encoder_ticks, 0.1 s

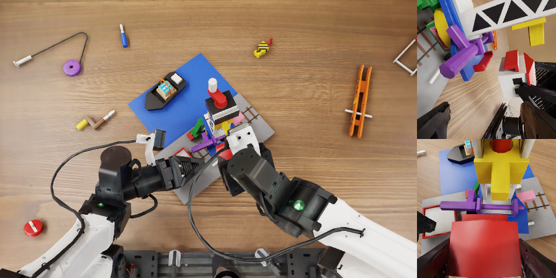R joints 53 65 39 -20 17 21, 230 -24 158, 62 35 -70, 44 -90 -5, 56. L joints -14 65 8 27 49 -51, 216 62 128, 37 -88 -31, -14 -38 91, 62. Camera 29 21 890, 31 1 -95, -1 -100 -1
2651,2793,2489,1816,2237,2289,56,1885,2784,2143,2357,2611,1472,62

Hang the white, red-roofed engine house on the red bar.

2655,2818,2481,1812,2280,2295,15,1885,2784,2143,2357,2611,1472,62
